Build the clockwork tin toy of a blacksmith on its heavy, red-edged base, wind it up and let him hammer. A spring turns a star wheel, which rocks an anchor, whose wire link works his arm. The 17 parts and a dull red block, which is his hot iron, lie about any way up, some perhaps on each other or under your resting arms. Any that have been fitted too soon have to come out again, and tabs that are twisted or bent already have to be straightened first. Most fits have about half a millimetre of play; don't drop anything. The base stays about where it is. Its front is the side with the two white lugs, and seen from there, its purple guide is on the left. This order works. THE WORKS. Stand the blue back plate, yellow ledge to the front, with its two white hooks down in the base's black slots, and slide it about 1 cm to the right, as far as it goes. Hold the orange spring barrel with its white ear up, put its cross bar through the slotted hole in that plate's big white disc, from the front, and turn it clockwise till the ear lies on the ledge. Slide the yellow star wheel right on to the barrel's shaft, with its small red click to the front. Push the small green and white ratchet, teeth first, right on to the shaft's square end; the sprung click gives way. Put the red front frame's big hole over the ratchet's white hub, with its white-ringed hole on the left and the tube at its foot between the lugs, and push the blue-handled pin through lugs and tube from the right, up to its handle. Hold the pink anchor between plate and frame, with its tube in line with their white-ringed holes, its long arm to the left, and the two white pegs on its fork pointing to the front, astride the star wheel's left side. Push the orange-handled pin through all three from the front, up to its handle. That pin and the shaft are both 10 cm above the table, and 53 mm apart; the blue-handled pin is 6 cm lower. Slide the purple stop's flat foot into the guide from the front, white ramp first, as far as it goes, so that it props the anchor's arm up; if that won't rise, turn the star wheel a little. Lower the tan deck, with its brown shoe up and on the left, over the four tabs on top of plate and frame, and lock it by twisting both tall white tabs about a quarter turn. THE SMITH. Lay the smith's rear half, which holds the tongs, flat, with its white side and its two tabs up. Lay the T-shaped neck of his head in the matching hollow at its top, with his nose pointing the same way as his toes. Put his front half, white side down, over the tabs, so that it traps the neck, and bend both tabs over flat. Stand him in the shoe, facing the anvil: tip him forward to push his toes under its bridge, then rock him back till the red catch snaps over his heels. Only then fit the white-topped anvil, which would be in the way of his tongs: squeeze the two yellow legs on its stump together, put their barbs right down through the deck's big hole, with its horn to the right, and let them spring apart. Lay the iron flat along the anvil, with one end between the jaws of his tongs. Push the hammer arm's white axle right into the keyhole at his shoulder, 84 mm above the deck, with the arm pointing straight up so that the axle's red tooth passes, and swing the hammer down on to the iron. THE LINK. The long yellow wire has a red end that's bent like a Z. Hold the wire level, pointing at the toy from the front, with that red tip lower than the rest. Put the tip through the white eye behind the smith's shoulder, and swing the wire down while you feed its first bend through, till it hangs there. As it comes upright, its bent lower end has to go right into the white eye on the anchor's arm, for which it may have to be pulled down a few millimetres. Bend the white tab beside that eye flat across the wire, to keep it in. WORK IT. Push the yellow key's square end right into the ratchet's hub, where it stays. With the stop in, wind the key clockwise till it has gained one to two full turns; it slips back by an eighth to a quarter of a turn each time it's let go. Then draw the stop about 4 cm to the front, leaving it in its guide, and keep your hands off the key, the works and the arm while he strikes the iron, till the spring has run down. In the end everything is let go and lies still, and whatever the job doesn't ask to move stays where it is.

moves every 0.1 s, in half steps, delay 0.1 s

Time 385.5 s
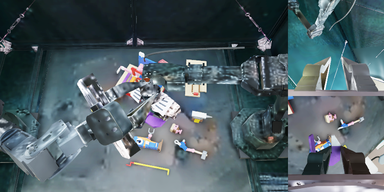C563 R519699330522594476570467437019 L506606307579510560450454574022

L523564495501492513500
L518564499504492513500
L517570500503490514500
L521584499506488517500
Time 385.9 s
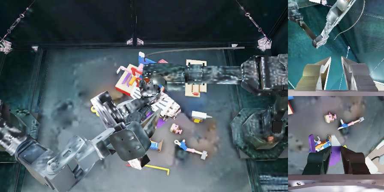C563 R519699330522594476570467437019 L510618305576515563452448571022

L517562503503490511500
L514562506503490511500
L513570507504488513500
L514586509506486517500
